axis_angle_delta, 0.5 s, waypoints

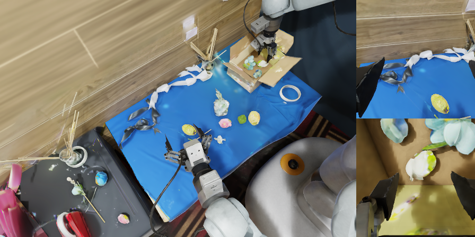R 548 -264 61, -10 -9 -99, 98 -15 -9, 61. L 421 341 277, 93 -24 -27, -25 -97 -1, 92. Camera 192 471 897, 38 -22 -90, -61 -79 -6

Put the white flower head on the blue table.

right position: -0.3 0.0 -3.2; rotation: 0.03 0.16 0.99 2.2; gripper: 7.1
